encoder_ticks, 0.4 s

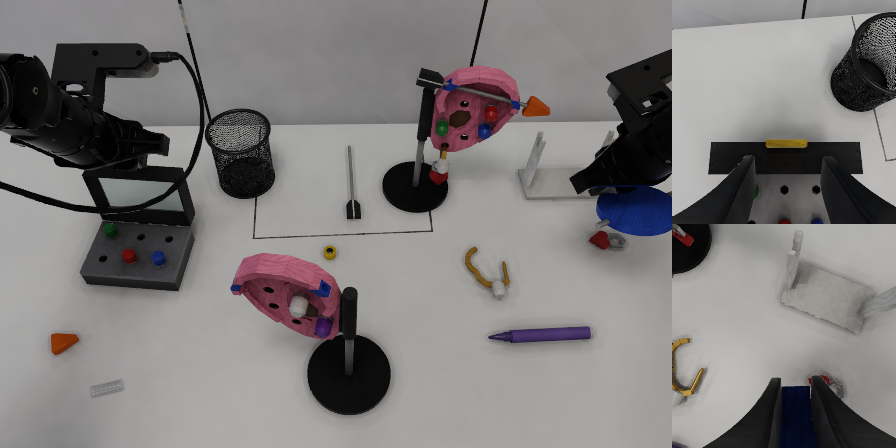R joints -5 113 -81 16 43 -40, 461 -314 120, 38 15 -92, 40 -92 2, 18. L joints -4 108 -80 0 34 1, 484 258 151, 53 -6 -85, -11 -99 0, 42. Camera 2 0 623, 62 0 -78, -1 -100 -1
1987,3335,1127,2228,2538,1592,18,2001,3274,1138,2044,2435,2063,42

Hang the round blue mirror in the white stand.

2010,3383,1014,2153,2517,1790,0,2001,3274,1138,2044,2435,2063,42
